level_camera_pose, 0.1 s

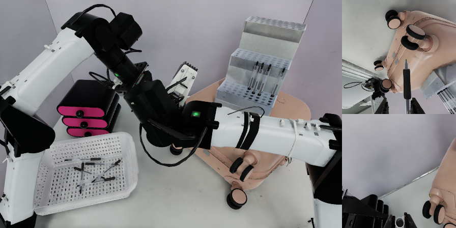R -5 316 458, 5 13 99, 85 51 -11, 9. L -58 357 493, 55 83 9, 41 -36 84, 23. Camera 685, 1 65 76, 100 -2 0
R499579364505513599585551489009 L486589373555583509541464584023

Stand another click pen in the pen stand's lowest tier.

R522565366503524597594533489000 L477594371552584512561453564024
